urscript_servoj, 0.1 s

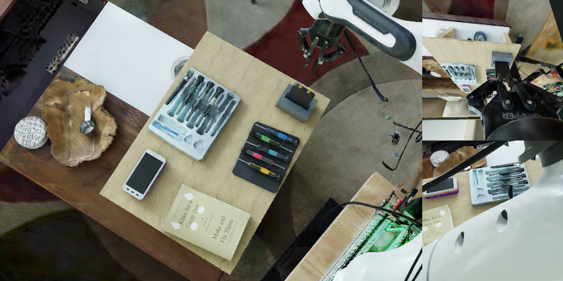R joints -78 58 50 -80 -23 97 -134, 480 -372 405, -15 47 -87, -97 -25 3, 20. Camera 331 192 1643, 16 -17 -97, -74 -68 0
servoj([-1.3653, 1.0132, 0.8706, -1.3943, -0.4024, 1.6962, -2.3312])
rq_move(198)

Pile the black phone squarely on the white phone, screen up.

servoj([-1.3346, 1.1757, 0.8577, -1.1672, -0.3002, 1.4898, -2.3738])
rq_move(199)
